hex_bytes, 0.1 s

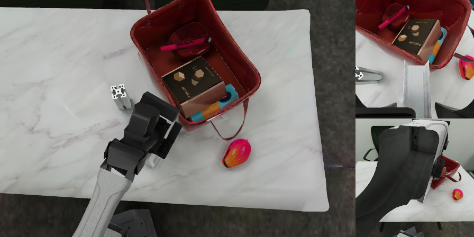R -66 1013 190, 30 82 49, 86 0 -51, 72. Camera 1207, 0 97 23, 100 0 0

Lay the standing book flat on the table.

800800800800800800059
